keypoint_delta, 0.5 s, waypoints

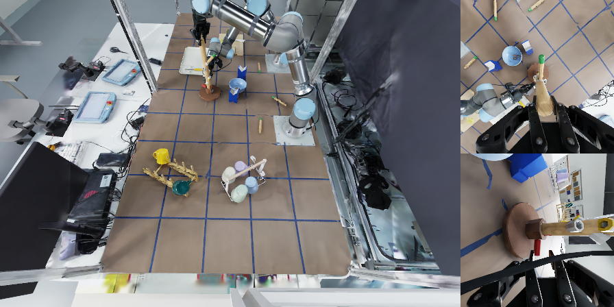R -165 945 1174, -24 46 -85, -30 -87 -38, 38. L -153 630 1123, 0 100 -1, -65 -1 -76, 35. Camera 1015, 2 87 49, 100 -3 0

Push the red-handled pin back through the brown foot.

R503403510502504502499496499 L500500500523501527477500474
